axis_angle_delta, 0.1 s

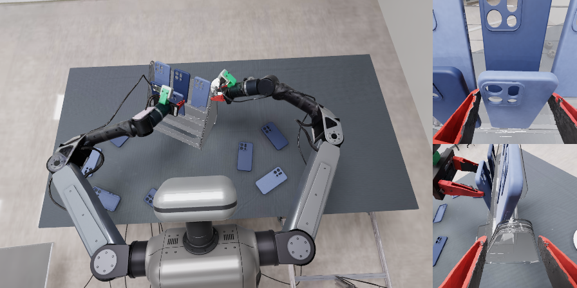R 585 -74 288, 24 80 -55, 83 -46 -31, 51. L 591 99 265, 74 -43 -52, -50 -87 1, 71. Camera 79 -44 1141, 32 -2 -95, -8 -100 -1

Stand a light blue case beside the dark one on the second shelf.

right position: 0.0 0.0 0.0; rotation: -0.45 -0.89 -0.06 0.1; gripper: 3.8
left position: 0.0 0.0 0.0; gripper: 6.0
